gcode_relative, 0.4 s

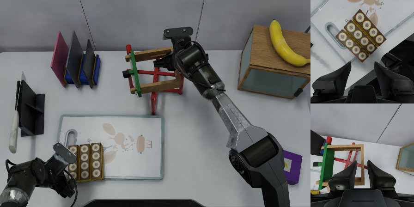R 506 -41 214, 54 10 -84, 18 -98 -1, 27. L 166 294 79, 13 -10 -99, -62 -79 0, 62. Camera 5 4 999, 41 2 -91, 2 -100 -2

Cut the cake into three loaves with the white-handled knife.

T1 G91 G1 X0.0 Y0.0 Z0.0 A0.0 B0.0 C0.0 S28.2
T2 G91 G1 X4.5 Y-2.5 Z-36.2 A-0.2 B0.1 C-0.1 S65.7
